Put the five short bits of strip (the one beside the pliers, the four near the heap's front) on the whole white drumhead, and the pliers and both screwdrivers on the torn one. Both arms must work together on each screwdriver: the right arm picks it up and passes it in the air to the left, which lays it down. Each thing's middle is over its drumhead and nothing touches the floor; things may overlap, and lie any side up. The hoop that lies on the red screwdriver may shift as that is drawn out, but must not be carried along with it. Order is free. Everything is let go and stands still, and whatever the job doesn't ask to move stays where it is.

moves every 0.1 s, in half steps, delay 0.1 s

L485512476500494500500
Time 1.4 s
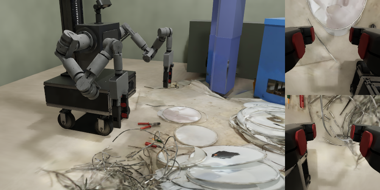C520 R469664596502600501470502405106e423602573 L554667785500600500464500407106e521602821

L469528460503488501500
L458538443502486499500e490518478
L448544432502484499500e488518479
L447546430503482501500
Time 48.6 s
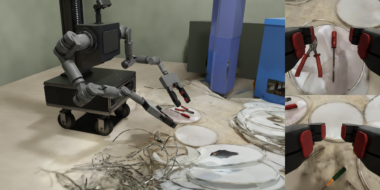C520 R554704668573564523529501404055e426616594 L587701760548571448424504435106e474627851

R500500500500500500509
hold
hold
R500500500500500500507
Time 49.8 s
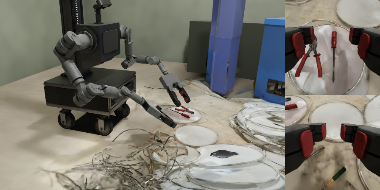C520 R554704668573564523529501404068e426616594 L587701760548571448424504435106e474627851

hold
hold
R500500500500500500505
R500500500500500500511
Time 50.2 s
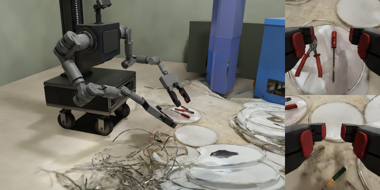C520 R554704668573564523529501404069e426616594 L587701760548571448424504435106e474627851

hold
hold
R500500500500500500508
R500500500500500500508
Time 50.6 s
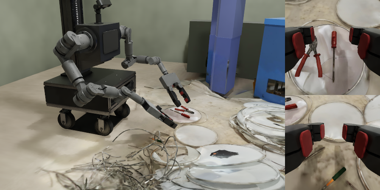C520 R554704668573564523529501404064e426616594 L587701760548571448424504435106e474627851

hold
hold
R500500500500500500511
hold
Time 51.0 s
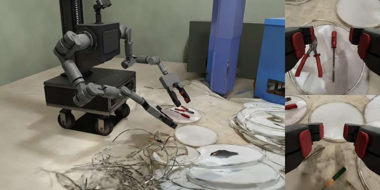C520 R554704668573564523529501404068e426616594 L587701760548571448424504435106e474627851

hold
R500500500500500500506
R500500500500500500510
hold
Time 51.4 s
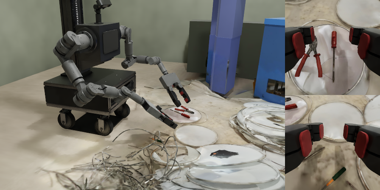C520 R554704668573564523529501404059e426616594 L587701760548571448424504435106e474627851

hold
R500500500500500500508
R500500500500500500509
hold
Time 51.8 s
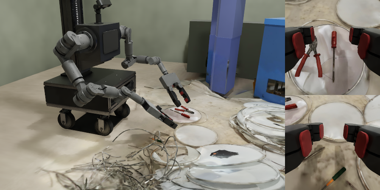C520 R554704668573564523529501404063e426616594 L587701760548571448424504435106e474627851

hold
R500498500500500500507
R500500500500500500506
hold
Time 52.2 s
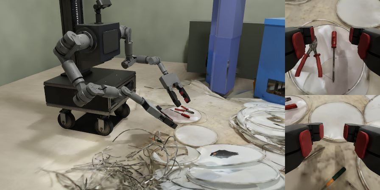C520 R554704668573564523529501404055e426616594 L587701760548571448424504435106e474627851

hold
R502498499500500500511e502498499
R504498499499502498500e504496499
R505498496499502496500e506494498
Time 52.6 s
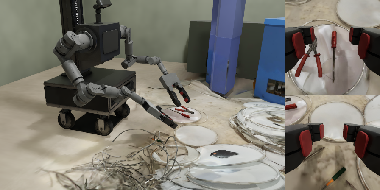C520 R555703668574564522528501404053e427615594 L587701760548571448424504435106e474627851

R509496495498500494507e509492495
R512492498499500492510e513488495
R512492498499502490500e515486495
R511492500499500490500e518484496
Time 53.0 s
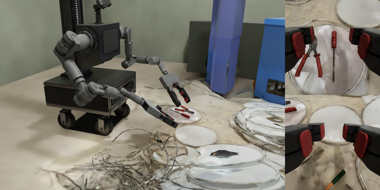C520 R557702668578559522528499404057e430612593 L587701760548571448424504435106e474627851

R508492504501498491507e516484492
R504494505501496491508e516482492
R496500508501494491500e517482494
R491504512502494493500e517482494
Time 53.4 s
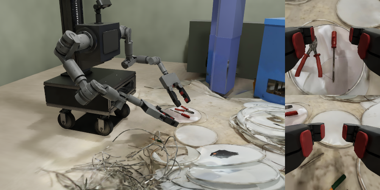C520 R556702670581554525530499405058e433609591 L587701760548571448424504435106e474627851

R488506513502492495506e515484495
R485510512502492495507e513484493
R484512508503492497500e513486495
R479514507502492499500e511486494
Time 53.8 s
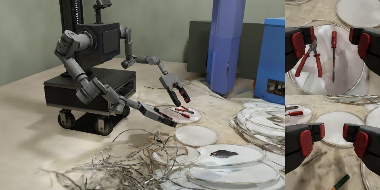C520 R552704672580551531536500407057e436606590 L587701760548571448424504435106e474627851

R480514505502494499508e507490495
R486510503502496499507e506494498
R492506501e504494499
Re502498499
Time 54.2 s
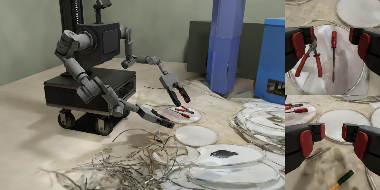C520 R550707673579551533538501407050e437605590 L587701760548571448424504435106e474627851

R500500500500500500513
hold
hold
R502500499500500500506
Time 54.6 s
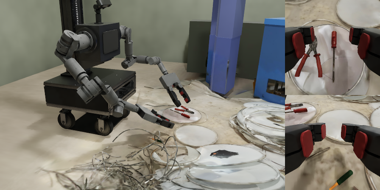C520 R550707673579551533538501407055e437605590 L587701760548571448424504435106e474627851

R500500500500500500510
hold
hold
R500500500500500500507
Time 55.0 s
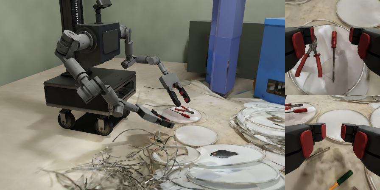C520 R550706673579551533538501407060e437605590 L587701760548571448424504435106e474627851

R500500500500500500508
hold
hold
R502500499500500500508
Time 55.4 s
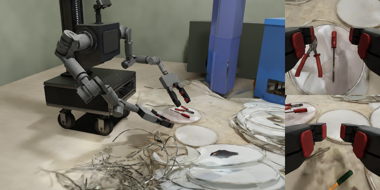C520 R550706673579551533538501407067e437605590 L587701760548571448424504435106e474627851

R500500500500500500505
hold
hold
R502500499500500500511
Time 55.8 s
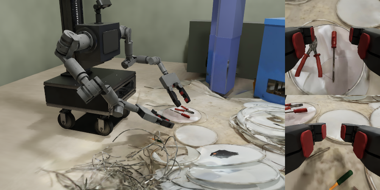C520 R550706673579551533538501407067e437605590 L587701760548571448424504435106e474627851

hold
hold
R500500500500500500505
R500500500500500500512
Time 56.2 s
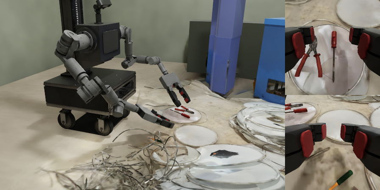C520 R550706673579551533538501407067e437605590 L587701760548571448424504435106e474627851

hold
hold
R500500500500500500507
R500500500500500500510
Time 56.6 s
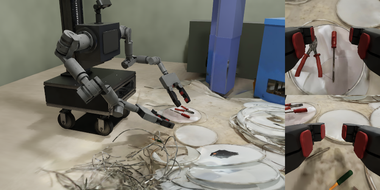C520 R550706673579551533538501407068e436605590 L587701760548571448424504435106e474627851

hold
R475520494507500489500
R447542487511500477507
R422552483510500473505
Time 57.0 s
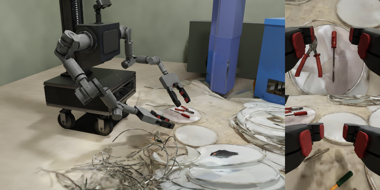C520 R545711670584543534537502407068e430611593 L587701760548571448424504435106e474627851

R414544484508502476500
R413534482508504480500
R414528480507506483512
R426522482505508485500
